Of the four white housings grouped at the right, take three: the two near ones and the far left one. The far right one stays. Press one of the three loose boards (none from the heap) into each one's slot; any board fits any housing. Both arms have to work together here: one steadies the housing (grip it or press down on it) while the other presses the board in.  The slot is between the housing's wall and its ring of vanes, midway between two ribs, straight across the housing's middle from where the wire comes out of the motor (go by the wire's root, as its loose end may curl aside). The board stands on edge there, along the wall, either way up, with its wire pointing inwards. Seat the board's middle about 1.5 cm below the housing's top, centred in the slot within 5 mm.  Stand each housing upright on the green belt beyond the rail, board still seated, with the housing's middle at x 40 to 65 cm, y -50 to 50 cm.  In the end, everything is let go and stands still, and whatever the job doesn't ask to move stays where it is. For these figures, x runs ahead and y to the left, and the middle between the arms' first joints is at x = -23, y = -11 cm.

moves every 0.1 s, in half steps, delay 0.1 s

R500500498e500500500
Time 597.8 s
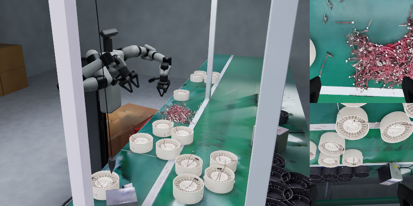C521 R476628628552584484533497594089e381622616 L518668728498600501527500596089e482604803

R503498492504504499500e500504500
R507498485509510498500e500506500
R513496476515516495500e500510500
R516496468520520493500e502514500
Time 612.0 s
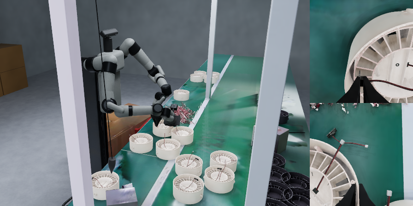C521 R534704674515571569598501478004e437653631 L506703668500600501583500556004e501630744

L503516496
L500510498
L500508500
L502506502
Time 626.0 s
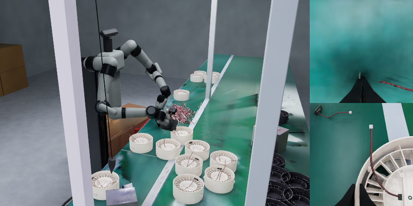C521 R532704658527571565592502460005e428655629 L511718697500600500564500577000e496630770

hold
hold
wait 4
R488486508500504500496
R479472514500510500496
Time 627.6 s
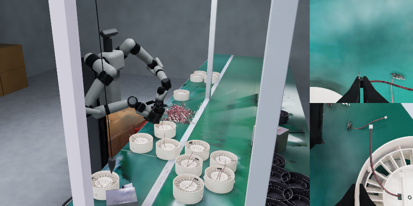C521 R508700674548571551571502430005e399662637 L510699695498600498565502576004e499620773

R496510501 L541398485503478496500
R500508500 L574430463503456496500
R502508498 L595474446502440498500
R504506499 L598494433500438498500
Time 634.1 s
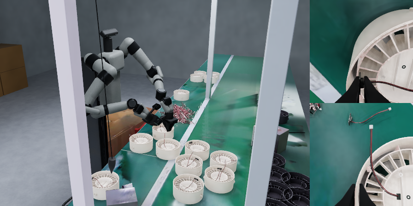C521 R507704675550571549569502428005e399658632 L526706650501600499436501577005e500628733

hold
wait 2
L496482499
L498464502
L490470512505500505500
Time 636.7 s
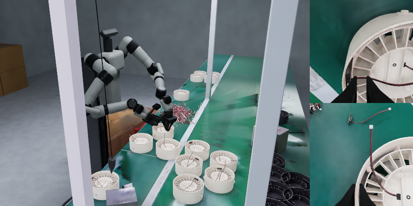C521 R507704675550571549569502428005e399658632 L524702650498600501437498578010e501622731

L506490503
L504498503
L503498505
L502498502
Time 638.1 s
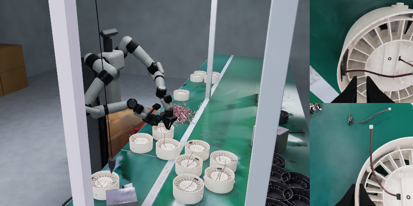C521 R507704675550571549569502428005e399658632 L524702653497600505435494576010e502621731

L499518492
L503508486
L505502485
L506500487
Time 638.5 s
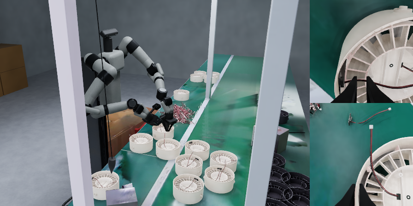C521 R507704675550571549569502428005e399658632 L524705652495600507436491576010e501623729

L507502493
L507502495
L507500497
L509500498
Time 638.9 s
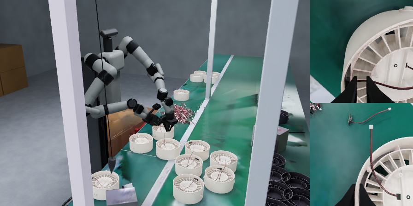C521 R507704675550571549569502428005e399658632 L524705651495600507436491576010e500623727

L510500500
L511500498
L509500498e499492492
L509500498e501490494
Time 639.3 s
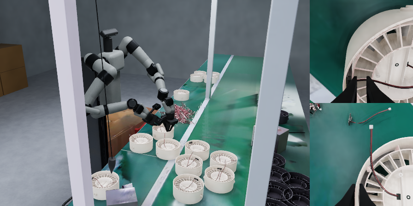C521 R507704675550571549569502428005e399658632 L525705651494600507436491576010e500622727

L509500498
L504500503
L501498506
L497490504495500495500
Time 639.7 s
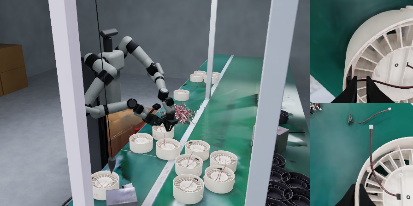C521 R507704675550571549569502428005e399658632 L525705651493600507436490576010e500622727

L497482504493500495500
L500472500491500492500
L504468499490500490500
L502480498493500493500
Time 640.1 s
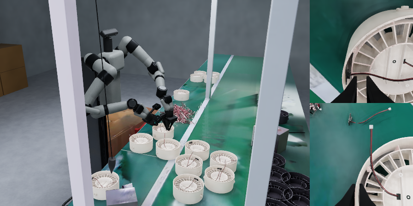C521 R507704675550571549569502428005e399658632 L525701651498600501436498577010e502620731

L502494502
hold
hold
hold
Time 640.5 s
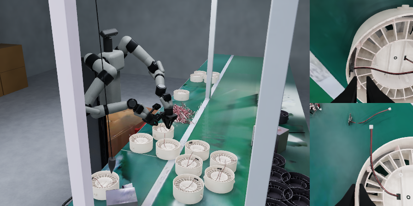C521 R507704675550571549569502428005e399658632 L525699651501600499437501577010e502619733

hold
L513486504500500500516
L527470509500500500516
L557450523500502500510
L578434531
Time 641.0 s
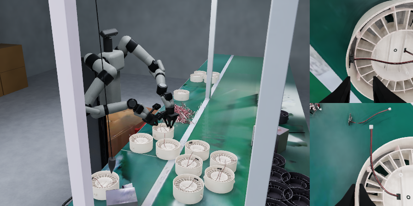C521 R507704675550571549569502428005e399658632 L528697653501600500436500577025e503617735

Re505488483 L569434568500502500500
Re506484479 L545442600500504500500
L504462623
L478478632502502500500
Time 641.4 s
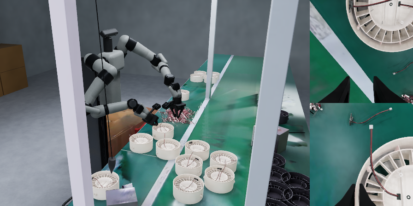C521 R507704675549571550569502428005e400657630 L538684666501600498438502579025e506608748

L458488631502504500500
L462488631
R515484495e520484477 L471514615500500498500
R530468489e536480472 L474542597500502498500
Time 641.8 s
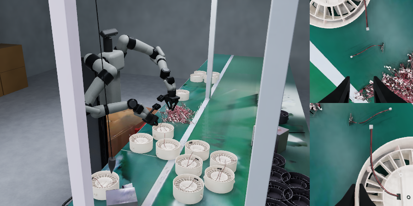C521 R507704675550571550569502428005e400657630 L531682688500600499441501580025e502601768

R566454475 L482576554
R592450466 L483594517
R614464466 L493592495e504570487
R628476467 L489586494e501566486
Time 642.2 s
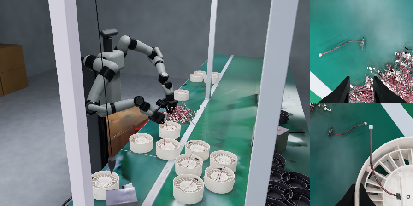C521 R520698670549572548569501427005e413654626 L529697701502600500440501580026e499604776

R632490465 L491566492
R636486468 L498546491
R631484473 L500520490
R623486474 L499506492
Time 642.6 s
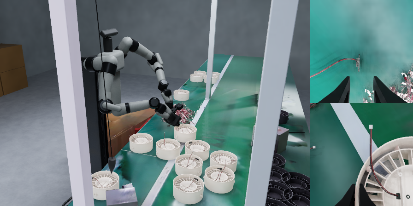C521 R542699662549573548568503427005e432652628 L527708702501600500440500580026e499612774

R601498482 L499500494
R582510485 L501498494
R554516492 L501498494
R533518498 L503498496
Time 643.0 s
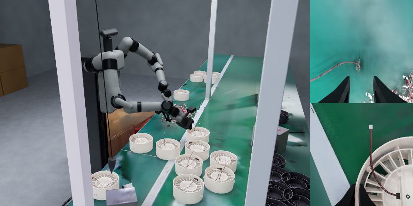C521 R561701657549572548569502428005e450647634 L527709701500600500441500581026e499613774

R518510503
R512504500
R507504497
R502508498
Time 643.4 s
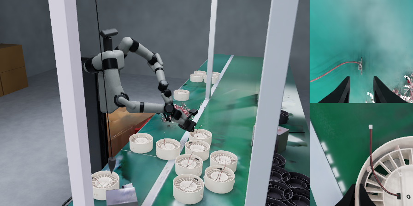C521 R565705656549572549569502428005e454646638 L527709701501600500441501581026e499613774

R500506498
R500506498
R500504498
R498504498
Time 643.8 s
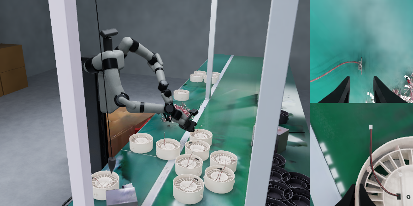C521 R566705656550571549569501428005e455646638 L527709701501600500441501581026e499613774

hold
R498504498
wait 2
R498502498500500500522
R498504498500500500522
R498504498500500500518
hold
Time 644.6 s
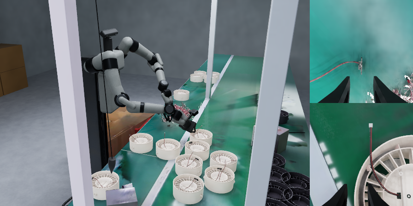C521 R566706656550572549569501428023e455646638 L527709701501600500441501581026e499613774

R502496500
R502496500
R502496500
R502474500
R500454500
R482426499
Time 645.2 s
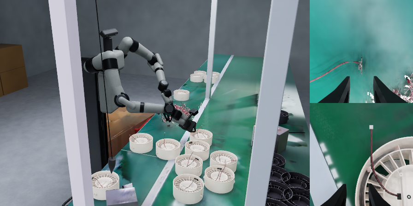C521 R566705656550571549569501428024e455647638 L527709701501600500441501581026e499613774

R459416490500496502500
R414452480500490502500
R377496471499486504500
R350532462498488510500
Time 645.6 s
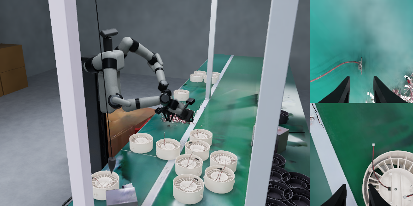C521 R561687655552569551572498430024e447645629 L527709701501600500441501581026e499613774

R351532458499490508500
R360516466499488504500
R361514470499484504500
R358518474501484506500
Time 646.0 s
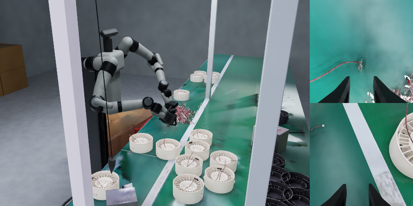C521 R531690647546570555578499437024e420644617 L527709701501600500441501581026e499613774

R356518474501486506500
R356520476501486506500
R355522481501484508500
R355530483501486508500
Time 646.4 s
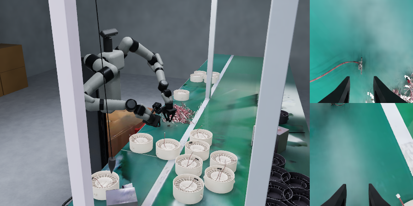C521 R506689639541570559583498444024e397635612 L527709701501600500441501581026e499613774

R351536493502486509500
R353542502506488511500e380564602
R370542500508496510500
R413522496506498503500
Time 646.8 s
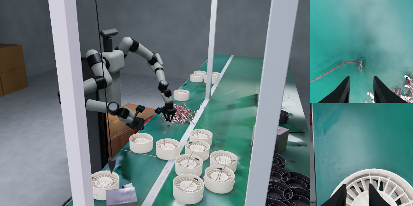C521 R480693635533572561588500452024e377637622 L527709701501600500441501581026e499613774

R437510490
R462508497e478532551
R488502498
R501498504
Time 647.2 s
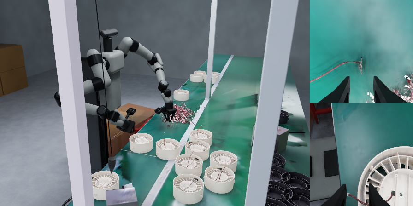C521 R469695633533571562587502451024e368643635 L527709701501600500441501581026e499613774

R501498506
R499498506
R499500506
R499500504
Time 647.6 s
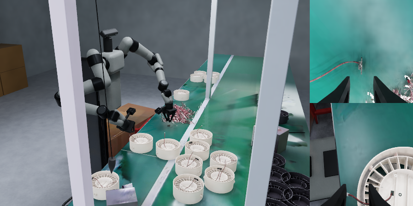C521 R469695633533571562587501452024e368644635 L527709701501600500441501581026e499613774

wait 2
R503508505500508500500 L500516500
R506516509500516500500 L502530498
R508522510500524498500 L500536498
R507526507502528500500e490534553 L499530494
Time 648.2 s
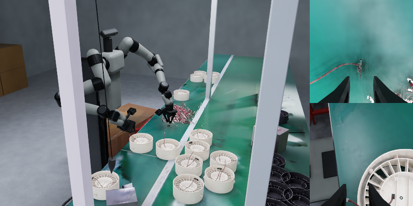C521 R470696635536571560585501448024e368645637 L528713701501600500441500580026e499615773

R507528505502522500500 L501522494
R508526501500516498500 L501520496
R505526497498510500500 L499512496
R501528496500506500500e506522523 L499504496
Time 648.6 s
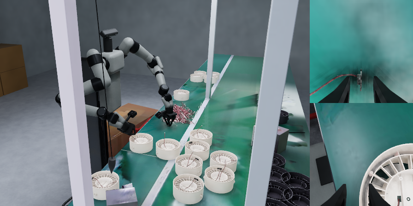C521 R471701637543571556579501439024e367649644 L528717701500600500441500581026e499618771

R499518494e506520523 L501498494
R499506492 L501498494
R501500494 L501498494
R501500496 L501498496
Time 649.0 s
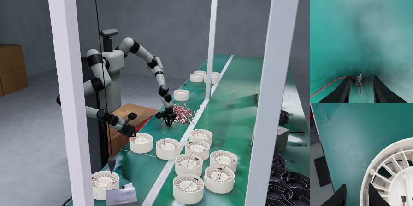C521 R471704637544571555578501437024e367651647 L528718701500600500441500581026e499618771

R501500496
R499502496
R499502496
hold
hold
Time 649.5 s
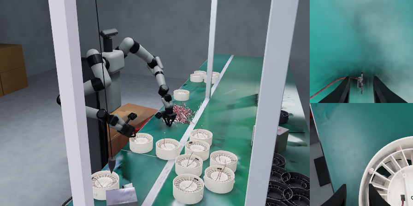C521 R471705637544571555577501437024e367652647 L528718701500600500441500581026e499618771

hold
R500500498500500500476 L500500500502500500480
R500500500500500500476 L500500500502500500480
R500500500500500500488 L498500500500500502491
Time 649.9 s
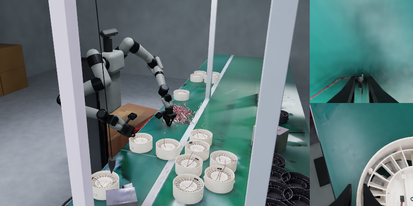C521 R471704636544571555577501437009e367652647 L528718700500600499441501581008e499618771

L499502504502500502505
L501502504502500500505
hold
hold
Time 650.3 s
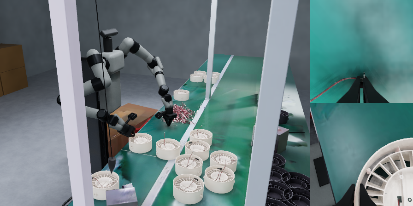C521 R471704636544571555577501437006e367651646 L528718700500600500441500581003e499618771

L499502504
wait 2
R502484511500492500496
R504470521500484500496
R513456541500470500496 L500478500500504500500
R521448553498458498496e528498458 L500456500500508500500
R528460560498448498496e544492435 L505424493498528500500
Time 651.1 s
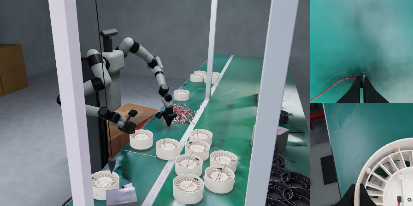C521 R472699641536571561585502448006e369650642 L528716700500600500442500582003e499617771

R530476567498444498496 L503408492498548500500
R532490561496442499496 L507410495498558500500
R535494553496444499496 L509418496498562498500
R540496550496444499496e616436391 L509448494498562498500
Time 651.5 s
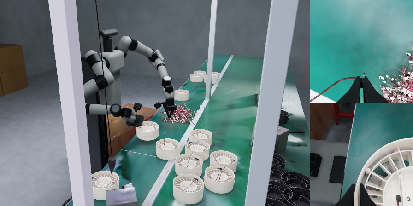C521 R477695656510569572599502483005e382647628 L528700699499600500473500596003e500606774

R544492547495444495496e627448418 L512474492498562498500
R556488537491446492496 L514490492498562500500
R566486541493446493496 L503492482496564501500e511514476
R565486555499450492496e621526518 L502492480496564501500e511518474
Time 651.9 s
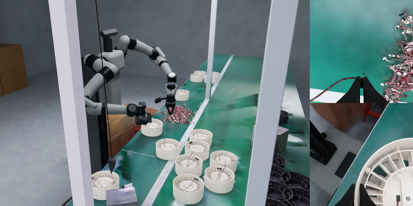C521 R483697666480570569597504523005e404642616 L530695701500600501517499599003e501602771

R561490554501454492496e619510518 L503494482496562501500
R554504540499462494496 L497500485498562502500
R549518533499468496496 L497496481498564502500
R529522530500478498496e573484511 L490494478497560504500
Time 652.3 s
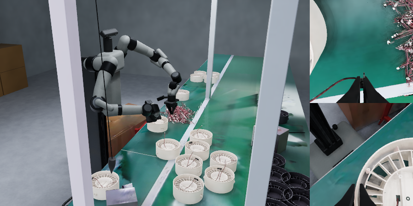C521 R492698676462570561586502551005e424646620 L532694699501600501558498581003e503605766

R521522516500488498496 L479498480497556504500
R519514506501496494496 L451506479497536504500
R512512502e521480494 L425510476497518504500
R506510503e521470488 L444522482497508504500
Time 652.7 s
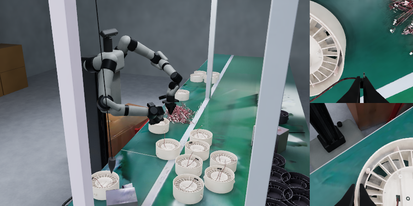C521 R494703679457570557581502558005e433645622 L528694696501600501580499560003e504609762

R506508499 L477532492
R505506497 L498524500
Re505490497 L493506493
Re505490497 L498496491
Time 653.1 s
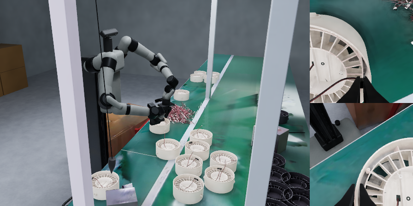C521 R495704679458570558581501558005e435642621 L522700696500600501582499557004e504612763

L499494492
L499494492
L499494492
L499496494
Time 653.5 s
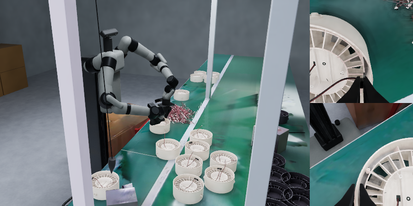C521 R496704679458570557581501558005e436641621 L522700696499600501582500557004e504612763

L499498496
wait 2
L501510492500504500500
L505522485500508500500
L501528486500508500500
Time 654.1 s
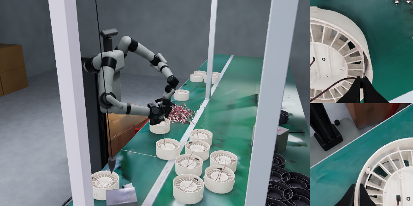C521 R496704679458570558581500558005e436641621 L524700694501600499582500557004e504613762

L491530496502506502500
L491524502
L495520503
L495512503
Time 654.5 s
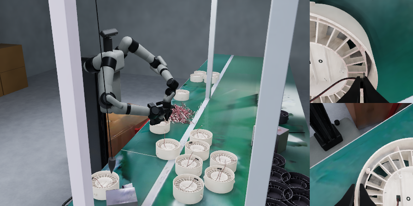C521 R496704679458570558581500558005e436641621 L524704692501600499584500554004e504616760

L495506503
L496502501
L496502501
L497504504
L497504504
L497502504
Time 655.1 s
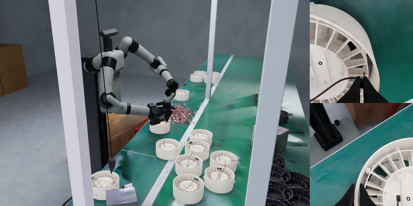C521 R496704679458570558581500558005e436641621 L523705692501600499584500554004e504617759

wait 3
L497504504
L495508507
L495508505
L495506503
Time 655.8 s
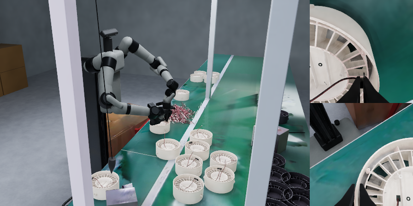C521 R496704679458570558581500558005e436641621 L523705693500600500584500554003e504617759

L496506501
L496506501
L495506503
L494506501
L496506501
L496506501
L495498505
L495492507
L499500506
L501510504
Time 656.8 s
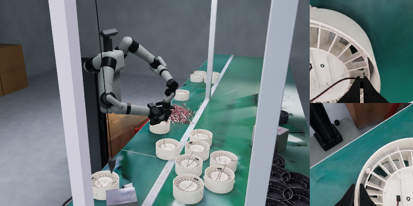C521 R496704679458570558581500558005e436641621 L523705693500600499584501554003e503617760

L500510502
L498504500
L498504502
L498506502
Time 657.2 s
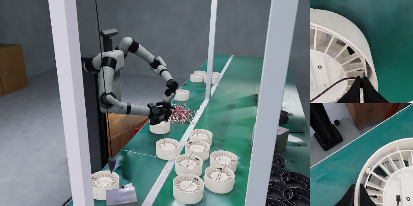C521 R496704679458570558581500558005e436641621 L523705694500600500584500554003e503617760

L498506502
L498506502
L497506504
L497506504
L498504502
L498504502500498502508
L498504502500498502508
L498504502500500502506
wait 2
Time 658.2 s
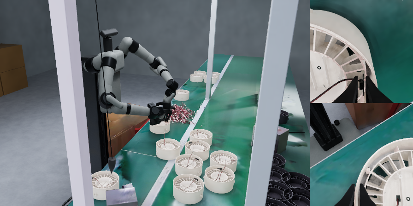C521 R496704679458570558581500558005e436641621 L523706694500600499584500554009e503618760

L496502501
L496484499
L497464495
L490466486497500504500
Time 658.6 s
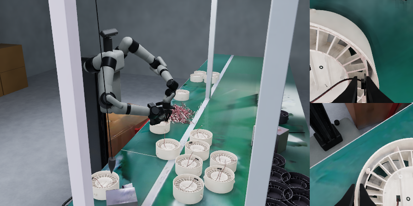C521 R496704679458570558581500558005e436641621 L522705693498600499584502554010e503617760

L485480481495500505500
L482504485494500509500
L486520489492500509500
L494520497495502505500
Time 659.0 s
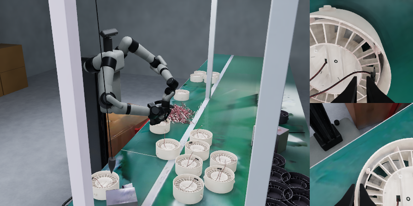C521 R496704679458570558581500558005e436641621 L520702692495600497583506555010e504616761

L506514501e501500494
L515504505e503490494
L525500509
L528498511
